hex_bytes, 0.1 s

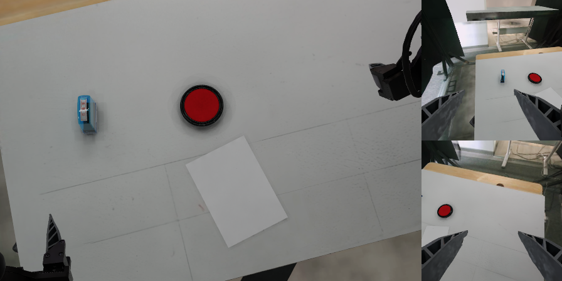R 244 783 321, -26 83 50, 88 -1 48, 78. L -232 782 95, -10 58 81, 99 2 12, 78. Camera 1007, 0 97 25, 100 0 0

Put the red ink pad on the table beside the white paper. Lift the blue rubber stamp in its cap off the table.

7FF7CF8288008008000007FF80C822800800800000
